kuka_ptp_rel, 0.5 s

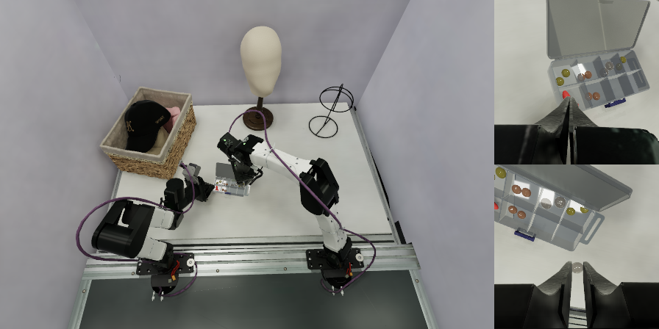R joints 48 121 105 -64 6 34, 281 20 81, 20 8 -98, 26 -97 -2, 12. L joints -16 83 10 53 22 -15, 289 149 40, 74 -59 -32, -48 -80 36, 0. Camera -170 16 945, 53 -1 -85, -3 -100 0

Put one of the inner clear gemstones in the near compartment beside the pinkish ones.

R: PTP_REL {A1 1.81, A2 2.90, A3 -0.27, A4 3.94, A5 0.78, A6 1.10}
R: GRIP(0.0)
L: PTP_REL {A1 0.06, A2 0.16, A3 -0.04, A4 0.19, A5 0.05, A6 0.03}
